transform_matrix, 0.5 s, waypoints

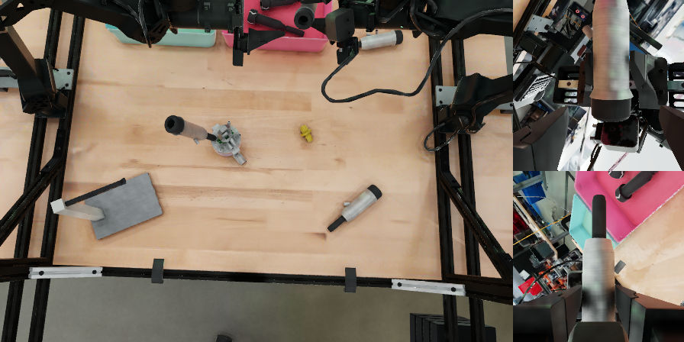R 130 -100 219, 30 81 -51, -62 -24 -75, 30. L 106 -46 236, 2 -100 -4, 59 -2 80, 58. Camera -309 -16 884, 20 0 -98, 4 -100 0
right matrix: 0.726 -0.621 0.295 0.130 -0.535 -0.239 0.810 -0.100 -0.433 -0.746 -0.506 0.219; gripper: 0.030
left matrix: 0.805 0.593 0.018 0.106 0.036 -0.018 -0.999 -0.046 -0.592 0.805 -0.036 0.236; gripper: 0.058

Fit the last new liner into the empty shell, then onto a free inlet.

right matrix: 0.726 -0.621 0.295 0.130 -0.534 -0.239 0.811 -0.099 -0.433 -0.746 -0.505 0.219; gripper: 0.000
left matrix: 0.805 0.593 0.012 0.106 0.031 -0.023 -0.999 -0.042 -0.592 0.805 -0.037 0.252; gripper: 0.080
